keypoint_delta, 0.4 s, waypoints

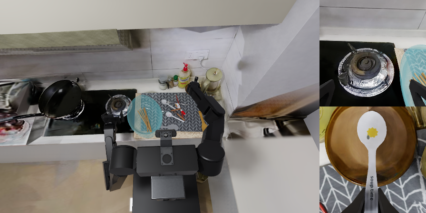R 255 1223 807, 9 96 26, 95 0 -31, 15. L -340 1099 562, -4 37 93, 100 -3 5, 99. Camera 1298, -1 88 48, 100 2 0

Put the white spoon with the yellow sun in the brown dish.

R495516496487501499512501490 L500500500
